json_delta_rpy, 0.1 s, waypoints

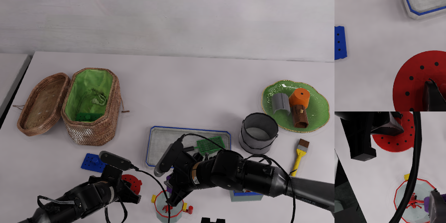R 151 69 208, 26 51 -82, 90 -44 0, 10. L 173 198 122, 54 -21 -81, -35 -94 1, 18. Camera -217 56 957, 62 4 -78, 6 -100 0

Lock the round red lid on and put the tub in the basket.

{"right": {"position": {"x": -3.6, "y": -14.6, "z": -32.4}, "rotation": {"roll": 0.2, "pitch": -0.1, "yaw": -0.8}, "grip": 0.00}, "left": {"position": {"x": 0.1, "y": -0.2, "z": 0.6}, "rotation": {"roll": 0.5, "pitch": 0.4, "yaw": 0.1}, "grip": 0.00}}
